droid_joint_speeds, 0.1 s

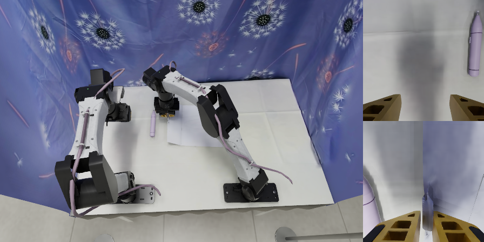R joints 44 136 117 -72 0 44, 330 85 44, -1 -1 -100, 0 -100 1, 8. L joints 9 71 60 -62 3 9, 257 262 155, 29 -1 -96, -1 -100 0, 44. Camera -164 29 870, 49 0 -87, -1 -100 0

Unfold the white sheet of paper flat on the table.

[0.01, 0.00, -0.01, 0.01, 0.00, 0.01, 0.93, 0.00, 0.00, 0.00, 0.00, 0.00, 0.00, 0.52]
